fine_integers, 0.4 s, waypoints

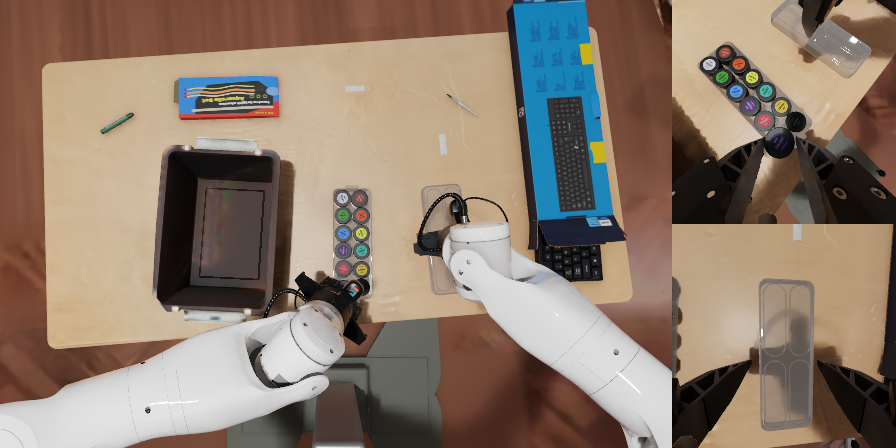R 481 -212 51, 17 -9 -98, 9 -99 11, 82. L 389 -5 84, 26 -26 -93, -71 -71 0, 33. Camera 444 18 875, 9 -1 -100, 0 -100 1
48104,-21159,5069,30262,1534,2478,8176,38906,-493,8361,27298,-11287,5159,3305

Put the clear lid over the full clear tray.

48004,-20809,2186,30282,1551,2429,8270,39021,-640,6287,27307,-11308,5171,0
